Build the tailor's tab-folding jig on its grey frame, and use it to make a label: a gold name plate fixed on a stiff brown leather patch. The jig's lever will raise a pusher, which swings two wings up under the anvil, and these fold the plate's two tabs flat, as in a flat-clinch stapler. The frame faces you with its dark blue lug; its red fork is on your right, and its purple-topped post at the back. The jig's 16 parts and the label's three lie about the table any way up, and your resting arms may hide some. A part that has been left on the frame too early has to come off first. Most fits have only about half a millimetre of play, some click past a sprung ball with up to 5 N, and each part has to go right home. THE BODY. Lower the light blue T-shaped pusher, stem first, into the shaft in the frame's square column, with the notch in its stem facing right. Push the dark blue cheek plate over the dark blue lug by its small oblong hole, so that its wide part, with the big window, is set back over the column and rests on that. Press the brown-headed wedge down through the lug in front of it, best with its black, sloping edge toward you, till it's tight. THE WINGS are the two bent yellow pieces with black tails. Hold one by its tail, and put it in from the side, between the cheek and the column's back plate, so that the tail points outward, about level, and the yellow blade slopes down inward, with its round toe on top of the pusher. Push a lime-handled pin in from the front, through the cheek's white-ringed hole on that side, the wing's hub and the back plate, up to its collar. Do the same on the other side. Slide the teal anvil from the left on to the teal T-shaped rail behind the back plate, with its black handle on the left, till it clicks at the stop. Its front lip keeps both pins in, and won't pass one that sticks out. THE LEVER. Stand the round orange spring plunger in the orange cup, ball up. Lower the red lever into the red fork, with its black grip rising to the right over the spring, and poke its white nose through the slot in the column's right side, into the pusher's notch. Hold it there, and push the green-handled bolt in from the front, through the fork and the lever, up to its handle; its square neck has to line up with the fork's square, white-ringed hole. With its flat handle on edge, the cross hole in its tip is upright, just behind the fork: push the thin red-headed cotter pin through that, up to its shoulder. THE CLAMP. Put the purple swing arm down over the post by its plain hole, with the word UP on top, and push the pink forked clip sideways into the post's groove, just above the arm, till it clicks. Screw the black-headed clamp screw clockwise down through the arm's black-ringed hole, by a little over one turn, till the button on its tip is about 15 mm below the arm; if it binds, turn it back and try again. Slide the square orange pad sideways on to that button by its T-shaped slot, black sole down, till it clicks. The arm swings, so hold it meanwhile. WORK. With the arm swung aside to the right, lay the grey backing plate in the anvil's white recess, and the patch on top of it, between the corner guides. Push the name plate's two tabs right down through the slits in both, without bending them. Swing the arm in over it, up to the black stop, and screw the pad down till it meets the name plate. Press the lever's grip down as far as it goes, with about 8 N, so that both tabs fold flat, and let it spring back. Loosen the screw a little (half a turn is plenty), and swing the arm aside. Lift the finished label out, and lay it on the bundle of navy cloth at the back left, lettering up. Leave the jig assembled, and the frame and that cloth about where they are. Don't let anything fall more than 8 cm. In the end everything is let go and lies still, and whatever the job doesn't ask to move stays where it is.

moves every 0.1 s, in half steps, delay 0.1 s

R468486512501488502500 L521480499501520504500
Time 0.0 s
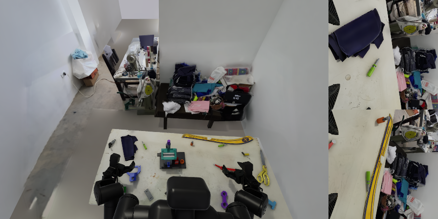C551 R611766357485557581598497520095e592758240 L442771366526560576595499469095e440757247

R434472521503476505500 L540460497503540511500
R406450526503460505500 L542452497505558518500
R389436526501450504500 L545452494505570520500
R390426516498440501500 L535458495504572522500
R391420505496430499500 L532458496505572520500
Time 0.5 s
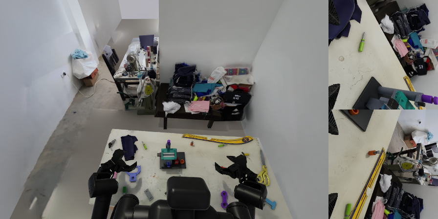C551 R589757360456556570586504551095e605756250 L454761364552562559568511428095e422749252

R407428491493428496500 L533456501507572521500
R416434481487428494500 L535456501507572521500
R430448475480430488500 L539456500505566518500
R443456472476434483500 L536454504506558516500
R464468482468448479500 L532460503505544514500
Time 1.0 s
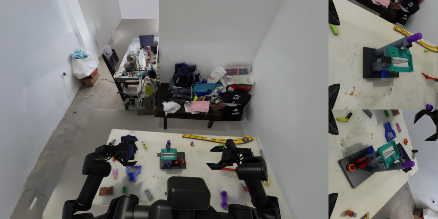C551 R563742353425564519536516592095e628738278 L464749362568570521508522403095e403734270

R479474494467462476500e539364614 L528464504504532509500e469436560
R490474506462482479500e517370604 L518480503501516504500e479454530
R503470519460496479500 L500494506
R498464508469498483500
R491462494483498487500
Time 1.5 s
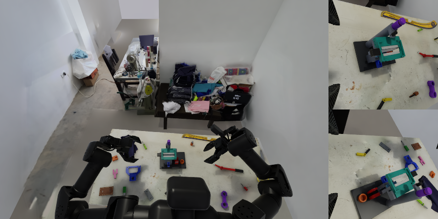C551 R558737349436573475519546587095e634711303 L469744363567574510488523403095e397723281

R495476495494498492500
R498490501e502476507 Le494490498
R499498504e504488501 Le495492496
R503496505
hold
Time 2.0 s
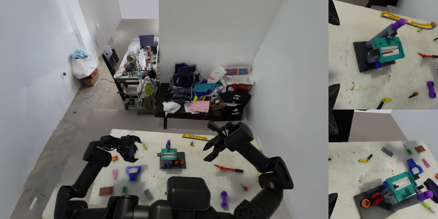C551 R557734349440574471520550584095e633703309 L469744363567574510488523403095e397722281

hold
hold
hold
hold
hold
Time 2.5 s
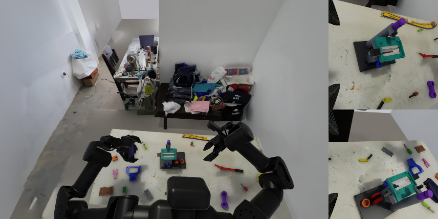C551 R557733349440574471520550584095e633703308 L469744363567574509488523403095e397722281

R528518495498500499460 L528504504493496494460
R557536489494500498460 L556508507483490487460
R589554479490502497460 L572516503475488491460
R605564471491502495463 L578518503472488495461
R614560463493504494479e553472411 L562516500478492498476
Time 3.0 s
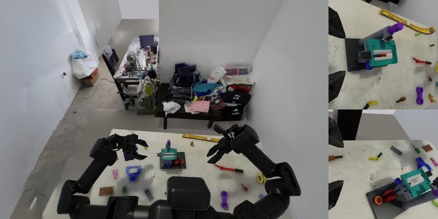C551 R570741346441574468520551584055e639702299 L479747364570571505498509400054e398723287

R615552457495506495489e550460408 L546514500485496500487
R624542455500508492495 L523506500494498500495
R621538450502508492500 L510498501
R619534443506512493500 L502496501
R620532441510514492500
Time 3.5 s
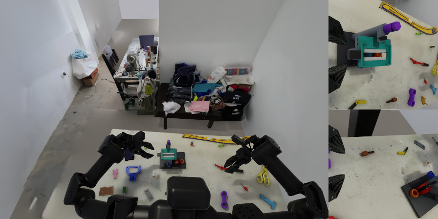C551 R598752336443577472524549584039e650693275 L486750364570571501502499400037e402724294

R621534436510518492500
R619538435512522493500
R621544436515526492500
R619546437517530492500
R616554438517530490500
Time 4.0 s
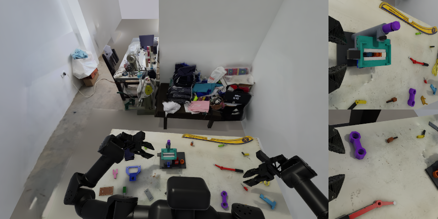C551 R627761323444583495541533585039e650674250 L487750364570571501502500400036e402724294

R613558444520530489500
R608558447520526487500e484476467
R610558447519522484500e491490479
R598556446514516485500
R587550449514512487500
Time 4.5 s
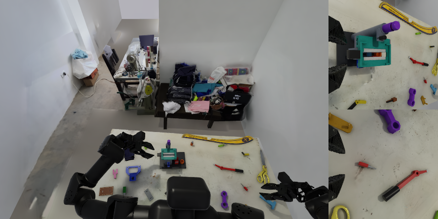C551 R655775312456586524561510578039e646667240 L487750364570571501502500400036e402724294

R563536465511508491500
R545528471508504494500
R520514489
R506508493
hold
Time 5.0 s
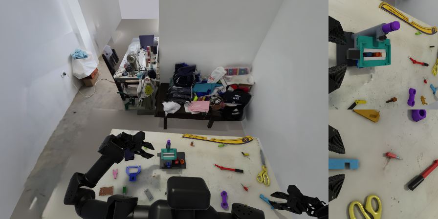C551 R668782305463587533565500576039e646671238 L487750364570571501502500400036e402724295

hold
hold
R489518509 L518518501
R481536516 L535534501
R475544516 L540540497
R475544514 L538538498
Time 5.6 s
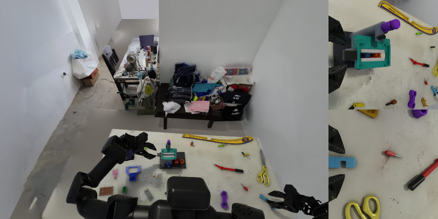C551 R666786307463587533565499576039e647673240 L491754364571571501502500400036e404727296

R481532509 L526526497
R487520503 L516514496
R494512500 L504506501502500501463
R496510499 L502502501500500500463
R499506498498500499462 L500502500499500502474
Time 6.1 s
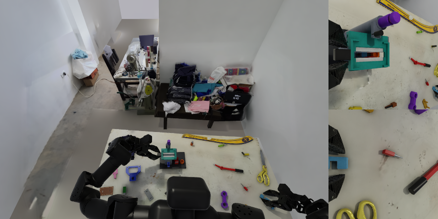C551 R663792310462586533565499576039e649675242 L496758364571571501502500400023e406729297

R499504496498500499462 L498502499499500502481
R499502498500500500472 L498502499500500500481
R499502498500500500480 L498504499500500500481
R499502498498500501479
R499502498498500501479
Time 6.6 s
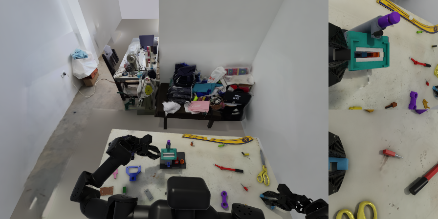C551 R663792309463587533565499576022e648675242 L496758364571571501502500400020e406729297

hold
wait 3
R496474499503496497490 L492502500
R494448500504490493490 L484500500
R473446509517472478490 L469502498
R447458512528456464490 L463502500
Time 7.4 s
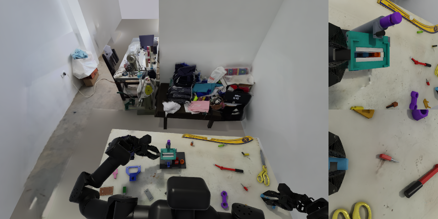C551 R661787309465588532559494580022e647672239 L494758364570571502501501400020e405729295

R418464513537450462490 L454502500
R413466514541448464490 L449500498
R408468512544448468490 L444500499
R406470516548448470490 L444500499
R406472516551448474490e481492470 L447500498
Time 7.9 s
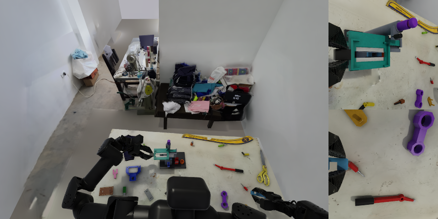C551 R641780313476583550507450586022e640663229 L482758364570571501501500400020e400725289

R406472518553448479490e489500478 L447500498
R407478514550448483490 L447498498
R405480515551446487490 L446496500
R405480520552444491490 L448508509504498499490
R403480521552444493490 L450522517509498498490
